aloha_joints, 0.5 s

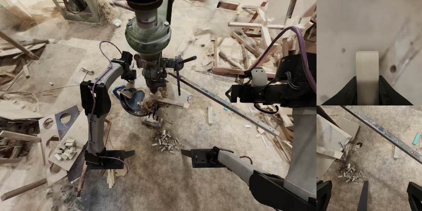R joints -13 74 90 -80 -6 -11, 271 -352 300, 45 1 -89, -1 -100 -1, 90. L joints -13 145 123 -49 -4 -12, 551 197 20, 32 0 -95, -1 -100 0, 22. Camera 64 3 720, 35 -1 -94, -1 -100 1
[-0.224, 2.535, 2.140, -0.855, -0.074, -0.204, 0.25, -0.224, 1.299, 1.572, -1.389, -0.110, -0.187, 1.00]

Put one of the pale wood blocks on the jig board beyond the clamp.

[-0.224, 2.535, 2.148, -0.854, -0.074, -0.204, 0.46, -0.224, 1.299, 1.572, -1.389, -0.110, -0.187, 1.00]
